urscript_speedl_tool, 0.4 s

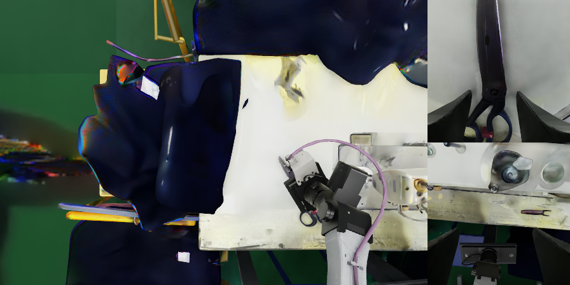R 597 506 -159, -6 90 44, 100 2 9, 87. L 247 787 -130, -16 96 22, 84 1 54, 51. Camera 803, -1 100 0, 100 1 0

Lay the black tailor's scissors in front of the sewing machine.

speedl(in_tool([0.000, 0.000, 0.000, 0.00, 0.00, 0.00]), a=5) # right
rq_move(0) # right
speedl(in_tool([0.001, 0.002, 0.001, 0.01, 0.00, -0.01]), a=5) # left
rq_move(155) # left
